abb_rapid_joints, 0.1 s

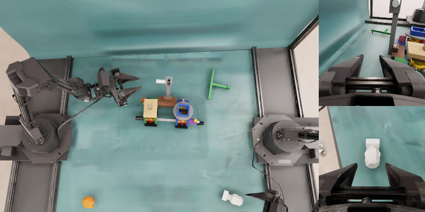R joints 89 14 42 -52 67 145, -244 -313 59, 25 74 -62, 94 -34 -2, 58. L joints 43 23 55 29 -74 -5, 217 99 88, 27 -96 -9, -96 -27 1, 33. Camera -159 -6 1039, 28 2 -96, 1 -100 -1
T_ROB_R: MoveAbsJ [89.1,13.9,41.8,-52.5,67.4,144.8], vmax, fine, tool0;
T_ROB_R: g_MoveTo 58.4;
T_ROB_L: MoveAbsJ [43.0,22.6,54.8,28.7,-74.3,-5.5], vmax, fine, tool0;
T_ROB_L: g_MoveTo 32.7;

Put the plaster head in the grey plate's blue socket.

T_ROB_R: MoveAbsJ [88.9,14.1,41.8,-52.4,67.6,144.7], vmax, fine, tool0;
T_ROB_L: g_MoveTo 32.8;
